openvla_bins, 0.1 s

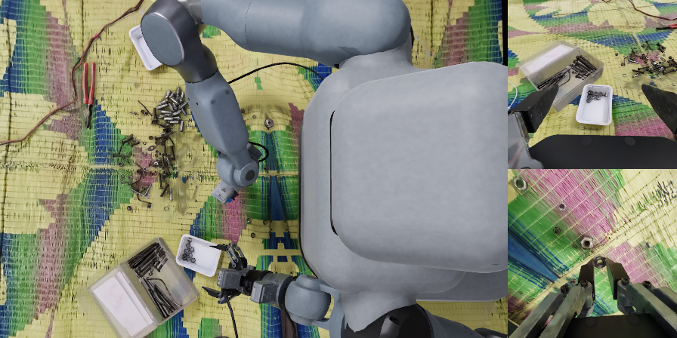R -38 13 1312, 0 5 100, -81 -59 3, 16. L -120 245 1123, -79 -11 60, 18 -98 6, 101. Camera 1358, 0 -6 -100

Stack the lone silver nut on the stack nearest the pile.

128 130 128 128 128 128 18 128 128 128 128 128 128 255
